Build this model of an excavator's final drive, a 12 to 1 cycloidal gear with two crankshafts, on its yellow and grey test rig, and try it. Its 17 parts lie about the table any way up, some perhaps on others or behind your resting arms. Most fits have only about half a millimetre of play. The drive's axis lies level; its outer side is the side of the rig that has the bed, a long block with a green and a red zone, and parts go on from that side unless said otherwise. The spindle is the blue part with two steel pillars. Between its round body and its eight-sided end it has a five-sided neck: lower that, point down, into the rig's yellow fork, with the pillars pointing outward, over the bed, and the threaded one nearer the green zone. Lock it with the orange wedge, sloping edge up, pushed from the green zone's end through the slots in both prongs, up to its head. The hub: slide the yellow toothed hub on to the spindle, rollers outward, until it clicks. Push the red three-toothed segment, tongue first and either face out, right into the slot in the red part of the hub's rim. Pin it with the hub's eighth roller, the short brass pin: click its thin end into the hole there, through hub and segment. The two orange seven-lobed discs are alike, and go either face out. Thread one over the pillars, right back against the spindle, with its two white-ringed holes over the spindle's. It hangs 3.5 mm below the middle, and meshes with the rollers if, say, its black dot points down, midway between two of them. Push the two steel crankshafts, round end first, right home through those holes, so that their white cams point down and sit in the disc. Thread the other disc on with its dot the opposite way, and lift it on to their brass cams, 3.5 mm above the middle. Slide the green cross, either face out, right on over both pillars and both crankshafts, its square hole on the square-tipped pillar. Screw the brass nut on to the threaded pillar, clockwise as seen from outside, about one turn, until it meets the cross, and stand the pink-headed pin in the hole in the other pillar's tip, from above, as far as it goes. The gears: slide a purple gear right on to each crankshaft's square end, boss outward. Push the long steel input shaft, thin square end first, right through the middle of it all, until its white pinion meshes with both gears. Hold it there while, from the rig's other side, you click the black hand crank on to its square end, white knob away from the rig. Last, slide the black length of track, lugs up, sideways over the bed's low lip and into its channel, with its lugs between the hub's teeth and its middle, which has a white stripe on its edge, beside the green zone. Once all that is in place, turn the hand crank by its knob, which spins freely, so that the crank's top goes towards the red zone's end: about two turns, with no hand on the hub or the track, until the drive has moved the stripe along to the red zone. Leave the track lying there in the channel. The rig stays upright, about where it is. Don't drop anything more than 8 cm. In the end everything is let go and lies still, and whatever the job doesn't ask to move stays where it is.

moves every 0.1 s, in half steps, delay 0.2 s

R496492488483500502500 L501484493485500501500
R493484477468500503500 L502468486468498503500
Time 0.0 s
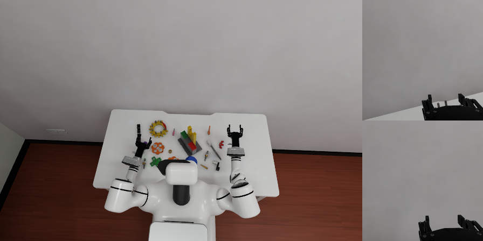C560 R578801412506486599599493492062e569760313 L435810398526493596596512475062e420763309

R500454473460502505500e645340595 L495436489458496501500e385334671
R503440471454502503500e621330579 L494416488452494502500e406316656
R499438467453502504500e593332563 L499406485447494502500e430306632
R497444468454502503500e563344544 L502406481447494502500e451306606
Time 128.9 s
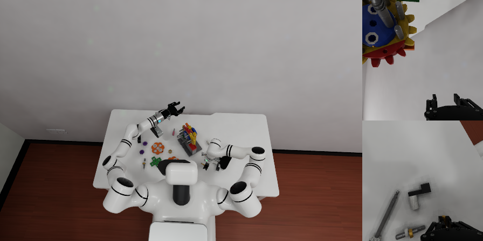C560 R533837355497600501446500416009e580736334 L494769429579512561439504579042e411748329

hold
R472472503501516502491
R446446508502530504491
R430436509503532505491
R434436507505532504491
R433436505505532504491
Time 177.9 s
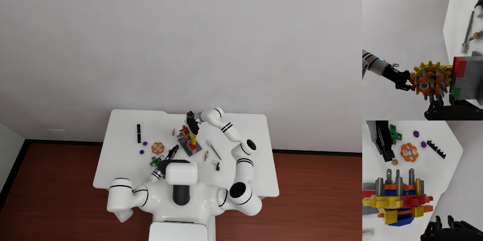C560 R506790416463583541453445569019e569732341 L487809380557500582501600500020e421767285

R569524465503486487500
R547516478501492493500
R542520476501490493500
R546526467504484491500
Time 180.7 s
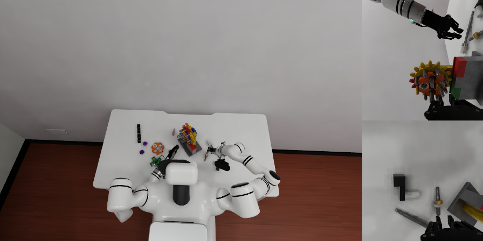C560 R539833379471590533411462525019e593748309 L487809380557500582501600500020e421767285

R501504497
hold
hold
hold
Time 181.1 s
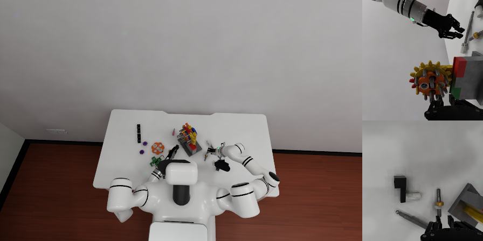C560 R539833378471590533411462525019e592750308 L487809380557500582501600500020e421767285

R496516506
R492528511
R488520508
R488516508
R490518507
R490518507
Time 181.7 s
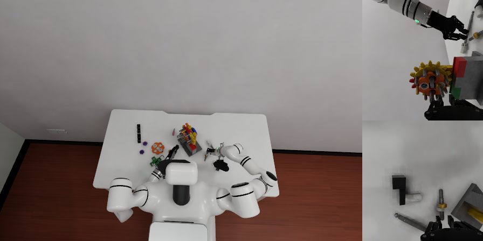C560 R538838380471590533411462526019e590751309 L487809380557500582501600500020e421767285

R492514506
R492512506
R493508504
R493508504
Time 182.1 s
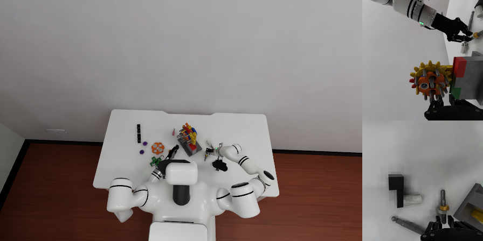C560 R537841381471590533411462526019e588752310 L487809380557500582501600500020e421767285

R494510505
R495506503
R495502503502498499491
R496504502502500499491
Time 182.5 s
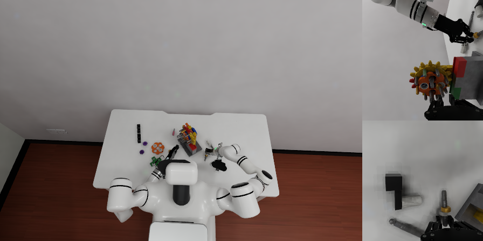C560 R536843382471590533411462526019e587753311 L487809380557500582501600500020e421767285

R496502502500500500484
R498500501500500500488
R500500500500500500490
R499500498500500500490
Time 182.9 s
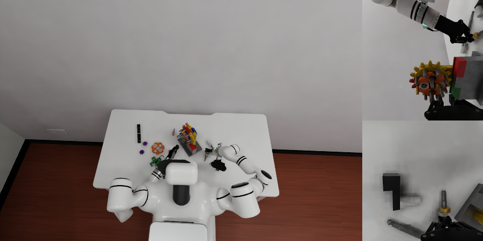C560 R535843382471590533411462525010e586753311 L487809380557500582501600500020e421767285

R499500498500500500490
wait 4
R500490500
R500478500
R502458504
R503446505
R503464505
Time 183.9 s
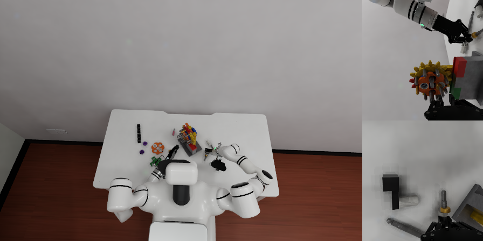C560 R535839381471590533411463525010e587752311 L487809380557500582501600500020e421767285

R501488502
hold
hold
hold
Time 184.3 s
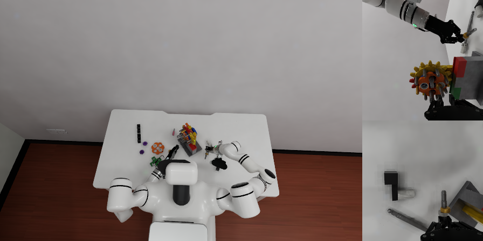C560 R535835382472590533411463525010e589750312 L487809380557500582501600500020e421767285

hold
R480462488498508501490
R459424476497514504490
R448408473499512503490
R454410472498514501490
R449412474499514503490
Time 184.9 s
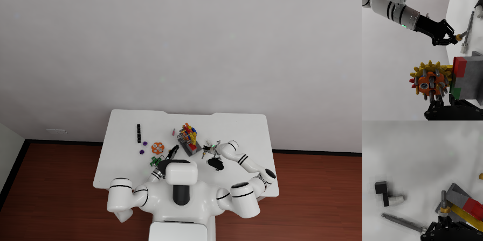C560 R529822377473590533414461534010e589750314 L487809380557500582501600500020e421767285

R443414477497514504490
R436420485497514504490
R430426491497514504490
R421434500497514504490
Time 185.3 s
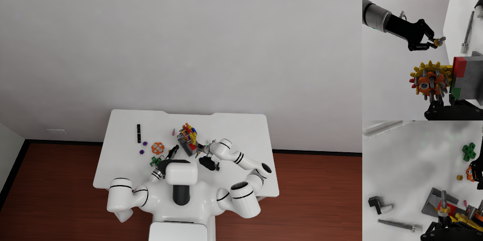C560 R518805373475591535421461547010e582748322 L487809380557500582501600500020e421767285

R414440508497514504490
R418456515499512503490
R425468520499512503490
R436476519499512503490
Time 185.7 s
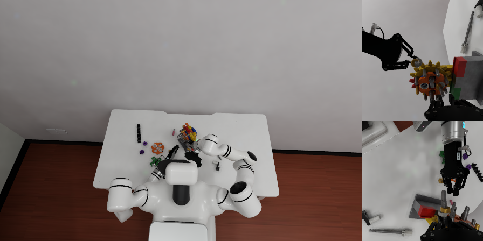C560 R503793374477591535428460557010e567745334 L487809380557500582501600500020e421767285

R456484511
R466488508498504501490
R468488512498506501490
R465488511501506502490
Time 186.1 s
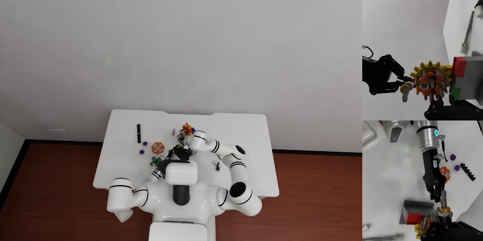C560 R494790377479591536433460562010e556741339 L487809380557500582501600500020e421767285

R473490509
R477492507498504501490e488478513
R481494507e493476513
R485492505
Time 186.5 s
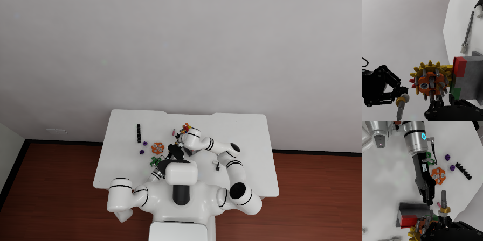C560 R488788379480591536436460566010e551738341 L487809380557500582501600500020e421767285

R487494505501502502490
R485496505
R485496505501504502490
R488496504e496484509
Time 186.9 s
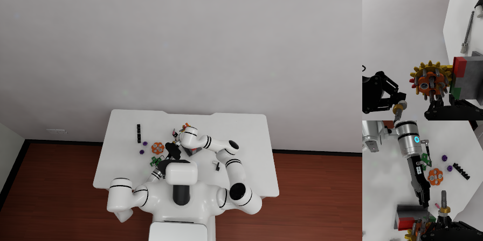C560 R486787380480591536437459566010e549735342 L487809380557500582501600500020e421767285

R494498501e502486508
hold
hold
hold
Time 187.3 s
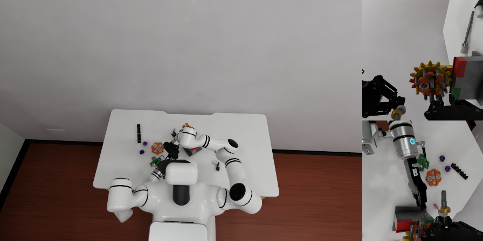C560 R484787380480591537438459567010e548734343 L487809380557500582501600500020e420767285

hold
L492494493491504487496
L486486485482506473500
L479484481479506472500
L478484480479506472500
L477486481479506472500
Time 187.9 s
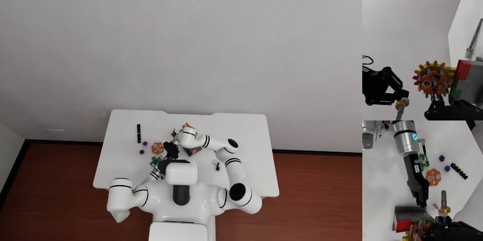C560 R484787381480591537438459567010e548734343 L485806378559499580517598489016e415765285

L479484481479506472500
L479484481479506472500
L479484481478508471500
L478484484478508471500
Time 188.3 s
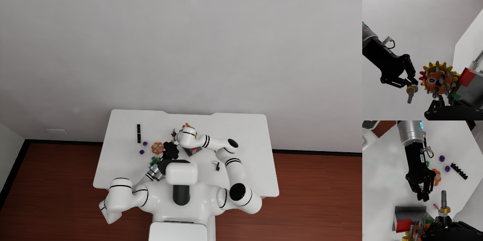C560 R484787380480591537438459567010e548734343 L482803374562499578534590474016e409763284

L482480487479506472500
L484480486477506473500
L484482486477508473500
L483482489479508472500
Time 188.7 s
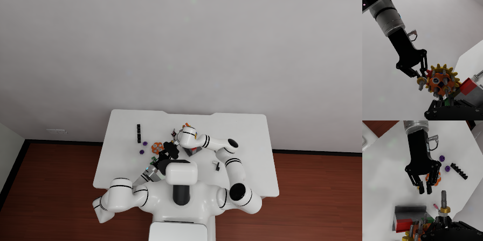C560 R484787381480591537438459567010e548734343 L478799370566497575553572456016e402758285

L484480490479508472500
L485482492478508475500
L486482494477508476500
L486480494476508474500
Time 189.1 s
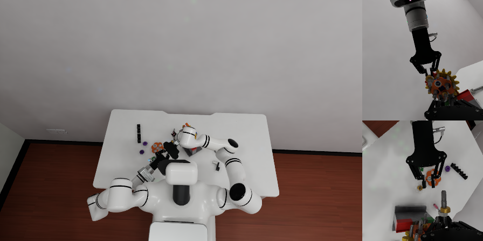C560 R484787381480591537438459567010e548734343 L474795368569496572563551442016e396755287

L487480496477508473500
L487482496477508473500
L489482497476508474500
L487482497477508476500
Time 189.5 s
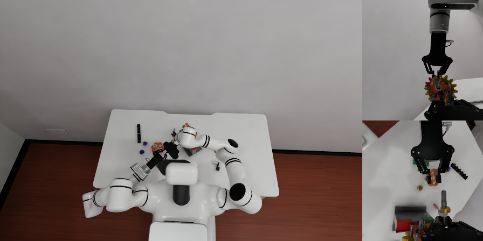C560 R484787381480591537438459567010e548734343 L471791367572494569568525431016e392751290

L487480497478510475500
L487482496477510476500
L487482497477508476500e491488505
L493488499488504486500e496496497
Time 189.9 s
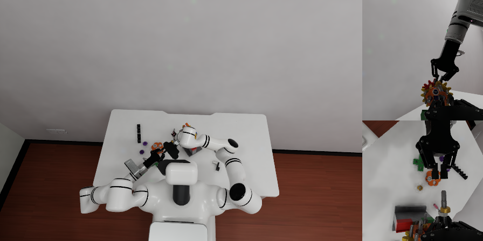C560 R484787381480591537438459567010e548734343 L469788366575493565565499424016e389748293

L497498499
hold
hold
hold
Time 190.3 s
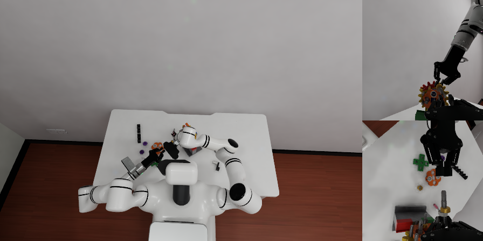C560 R484787381480591537438459567010e548734343 L468786366576491564564491423016e389747294

hold
L513498512
L524496521
L521494519
L517496516
L517496516
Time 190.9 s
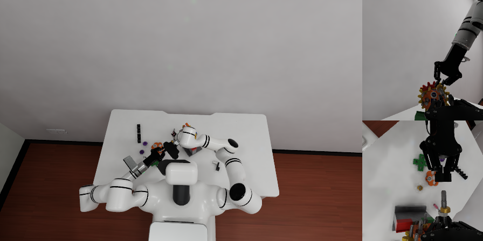C560 R484787381480591537438459567010e548734343 L471786368576491564564491423016e389748295

L517494516
L509496509
L509496509
L510498511
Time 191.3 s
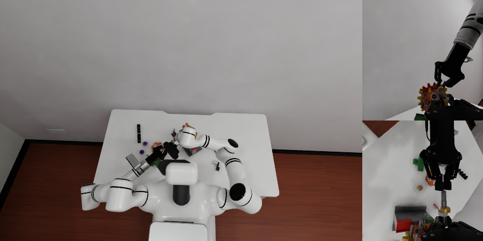C560 R484787381480591537438459567010e548734343 L473786370576491564564491423016e390748296

L510496511
L510496511
L513496512
L509496509
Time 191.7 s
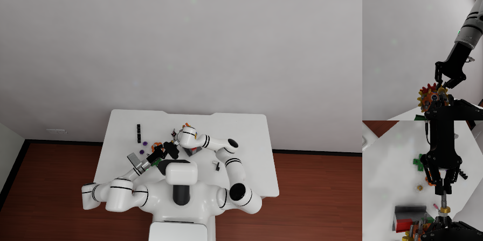C560 R484787381480591537438459567010e548734343 L475786372576491564564491423016e391749297

L505498504500500500484
L502498504500500500484
L501498502500500500493
L501498502500500500494
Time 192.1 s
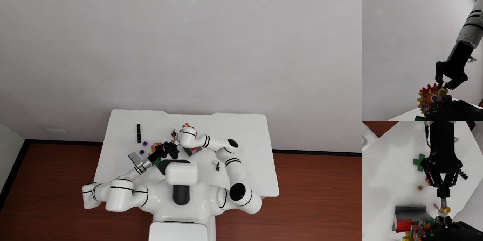C560 R484787380480591537438459567010e548734343 L476786373576492564564491424007e391749298

L501498502500500500494
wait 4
R499500498498500501514
R499500498498500501514
R500500500500498500511
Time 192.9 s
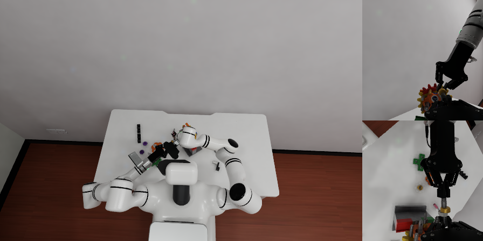C560 R484787381480591537438459567012e548734343 L476786373576492564564490424007e391749298

hold
hold
hold
hold
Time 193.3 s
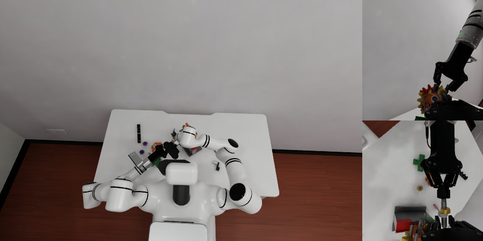C560 R484787381479591537438459567023e548733343 L476785373576492564564490423007e391749298

R503492496
R504486494
R504482494
R503480492
R506464486
R511452481
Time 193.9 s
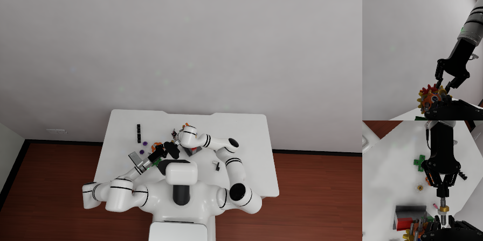C560 R485784379479591537438459567023e549732344 L476785373576492564564490423007e391749298

R508468489
R504490498e503484505
Re503488505
hold
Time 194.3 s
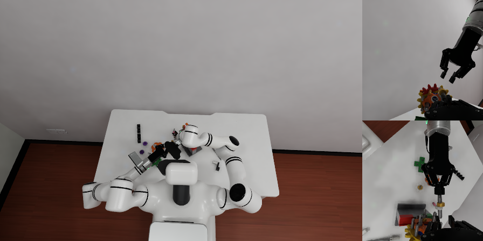C560 R486778377479591537438459567023e548729345 L476785373576492564564490424007e391749298

hold
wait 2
R504502529505500502500 L506514512503504505494
R509506558513500503500 L515530524505510511494
R518508574515502503500 L522532529505514513494
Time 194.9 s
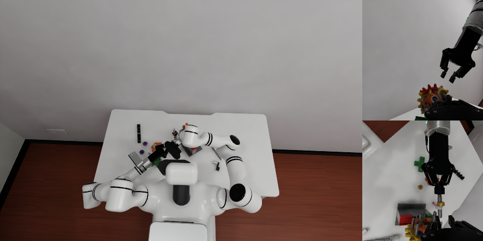C560 R486777379478590538437457565023e550729345 L476787374577493564563492423007e392749300

R513506552511500503500 L521520519503512510494
R513506552511502503500 L518520518504510507494
R512508563515500503500 L521528519505510509494
R518508574516500505500 L525530523505512511494
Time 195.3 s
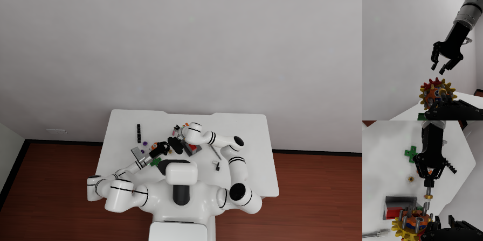C560 R488779391476585546439450561023e555730344 L479792379582497558558499418007e395750308

R515506551511500503500 L521518514501510506494
R515506551510502502500 L521506510
R512506563515500503500 L522504507
R518506571515500503500 L522504509
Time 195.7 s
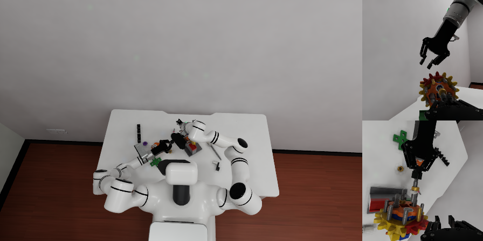C560 R490780402474581553440443556023e559732343 L482796383584500554554504416007e399751313

R514508549510500502500 L517502507
R512506541508500503500e506516490 L509500504
R508506538508498503500 L504500503
R509506536508502503500
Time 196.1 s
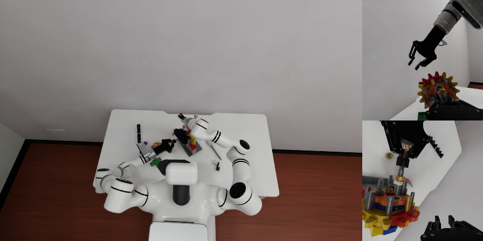C560 R492781414471574560440437549023e561735342 L485797384585500553553504415007e401752315

R506504529508500503500 L504498500
R505504522 L504498500
R507504519503500501500
R504502516
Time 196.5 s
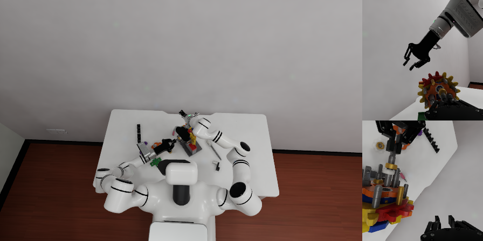C560 R493781420470571564442433546023e562737340 L485797384585500553553503415007e401752315

R504502516504500500500
R504502516
R505504513503500501500
R503502510
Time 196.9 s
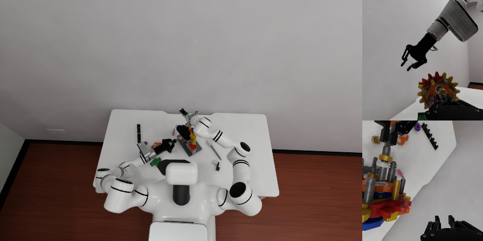C560 R494782424470569566442432545023e562737340 L485797384585500553553503415007e401752315

R502502504
hold
hold
hold
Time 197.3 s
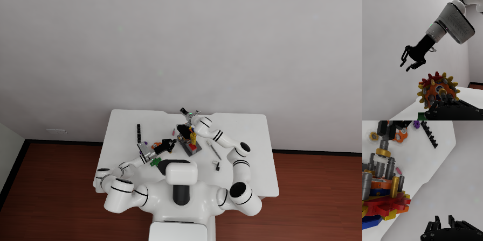C560 R495782425469569566442431545023e562737340 L485797384585500553553503415007e402752315

L504500503503500501494
L507500505
L512500505
L513500507
L507500505
L507500505
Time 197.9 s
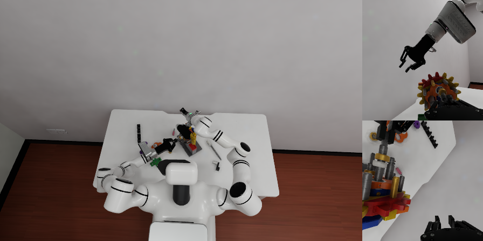C560 R495782425469569566442431544023e562737340 L487797385585500553553504415007e403752316

L508500507
L508500507
L507500505
L504500503
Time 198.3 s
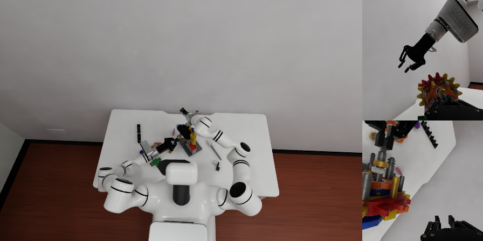C560 R495782425469569566442431544023e562737340 L489797387585500553553504415007e404753317

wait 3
L504500503
L507500505
L510500506
L507500505
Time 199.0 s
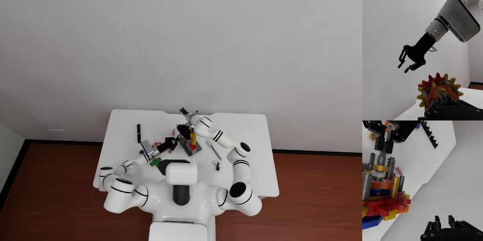C560 R495782425469569566442431544023e562737340 L490797387585500553553504415007e404753317

L506502504
L506500504
L504500503
hold
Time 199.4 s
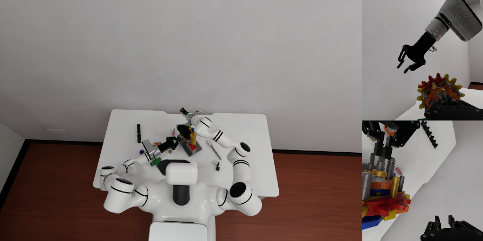C560 R495782425469569566442431544023e562737340 L491797388585500553553504415007e406753318

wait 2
L504500503
L505500504496500497494
L506500504494500496494
L506500504
L504500503
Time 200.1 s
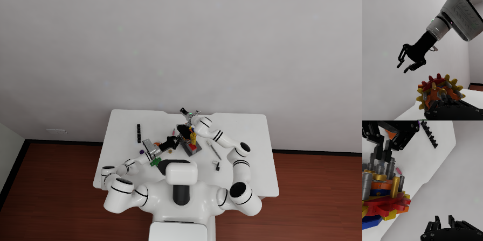C560 R495782425469569566442431544023e562737340 L492797389585500553553502415007e406753318

hold
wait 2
L503500501499500498514
L503500501499500498514
L502500499500500500511
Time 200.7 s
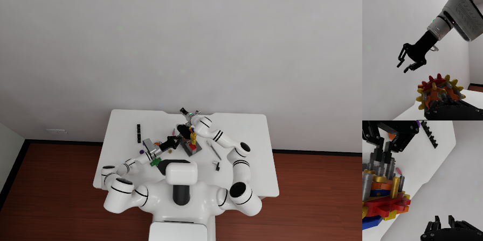C560 R495782425469569566442431544023e562737340 L493797389585500553553501415009e407753319

hold
L497504499
L497504499
hold
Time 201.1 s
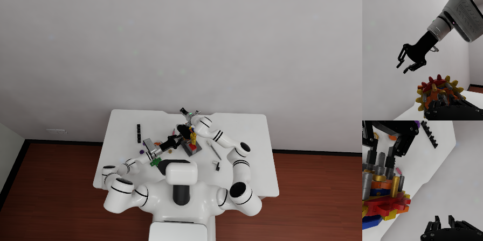C560 R495782425469569566442431544023e562737340 L493796389585499553553501415020e407754319

L496500497
L493500495
L489500492
L489502492
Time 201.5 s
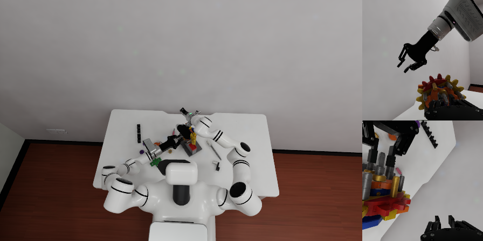C560 R495782425469569566442431544023e562737340 L493796389585499553553501415020e407753318

L483502489
L479502486
L478502487
L482500487
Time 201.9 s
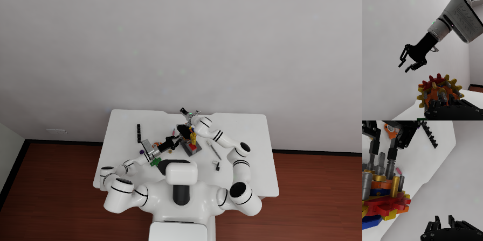C560 R495782425469569566442431544023e562737340 L490796388585499553553501415020e405753317

L485502488
L486502489
L487502491
L487502491
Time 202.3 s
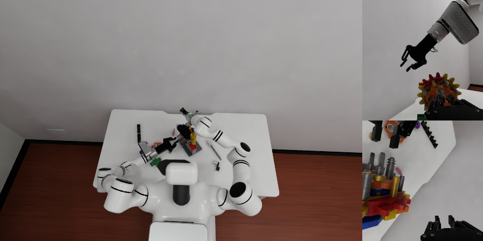C560 R495782425469569566442431544023e562737340 L486796385585499553553501415020e403752316

L488500490
L492500493
L495502496
hold
